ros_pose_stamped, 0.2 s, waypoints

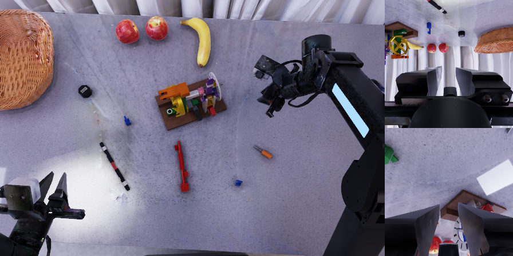R 480 -210 101, 21 44 -87, -81 58 10, 25. L 256 284 191, 91 -9 -41, 10 100 0, 25. Camera 156 -5 766, 34 -1 -94, -3 -100 0
right_pose: {position: {x: 0.4803, y: -0.2095, z: 0.1008}, orientation: {x: -0.433, y: 0.865, z: 0.156, w: 0.200}}
right_gripper: {position: 0.0251}
left_pose: {position: {x: 0.2555, y: 0.2841, z: 0.1913}, orientation: {x: 0.042, y: 0.838, z: -0.024, w: 0.543}}
left_gripper: {position: 0.0250}

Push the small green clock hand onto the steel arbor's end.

right_pose: {position: {x: 0.5017, y: -0.2619, z: 0.0816}, orientation: {x: -0.513, y: 0.792, z: 0.213, w: 0.253}}
right_gripper: {position: 0.0344}
left_pose: {position: {x: 0.2562, y: 0.2842, z: 0.1917}, orientation: {x: 0.040, y: 0.838, z: -0.025, w: 0.544}}
